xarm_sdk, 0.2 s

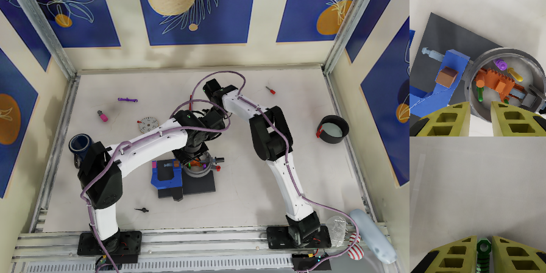R 413 6 14, -10 50 -86, 99 16 -2, 11. L 245 48 136, 19 13 -97, 52 -85 -1, 16. Camera -175 -7 977, 51 0 -86, -3 -100 -1
right.set_servo_cartesian([412.8, 6.3, 13.6, -178.5, -30.7, 98.3])
right.set_gripper_position(101)
left.set_servo_cartesian([244.8, 47.9, 136.3, -179.3, -13.5, 31.3])
left.set_gripper_position(148)

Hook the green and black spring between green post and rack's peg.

right.set_servo_cartesian([418.0, 12.2, 15.4, -178.9, -32.7, 98.5])
right.set_gripper_position(0)
left.set_servo_cartesian([244.9, 47.7, 136.5, -179.3, -13.5, 31.3])
left.set_gripper_position(156)
